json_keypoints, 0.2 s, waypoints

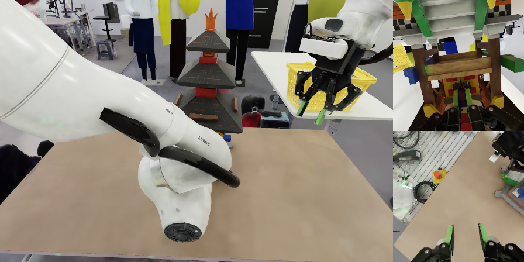R 353 -248 315, -25 28 -93, 75 66 0, 42. L 448 4 159, 99 -10 -14, 10 99 -1, 12. Camera -101 18 577, 82 1 -57, 3 -100 2
{"right": {"points": [382.9, -282.1, 426.2, 329.4, -268.7, 315.2, 376.0, -227.9, 315.0]}, "left": {"points": [329.7, 16.1, 175.1, 449.6, 19.7, 158.6, 446.3, -12.5, 159.0]}}

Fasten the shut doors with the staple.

{"right": {"points": [382.8, -282.3, 426.0, 329.5, -268.8, 315.0, 375.9, -228.1, 314.8]}, "left": {"points": [329.7, 16.1, 175.1, 450.4, 27.7, 158.5, 445.4, -20.5, 159.1]}}
